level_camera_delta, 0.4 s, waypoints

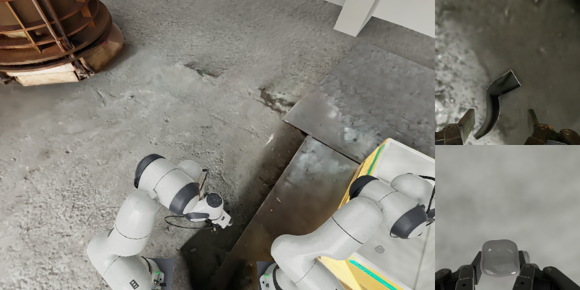R 907 1200 328, -18 97 -15, 53 -4 -85, 46. L -2 1329 387, -2 100 -1, 19 -1 -98, 70. Camera 1353, 2 82 57, 100 -2 0

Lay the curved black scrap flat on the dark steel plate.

R498545491504499502460 L504505509501500498501
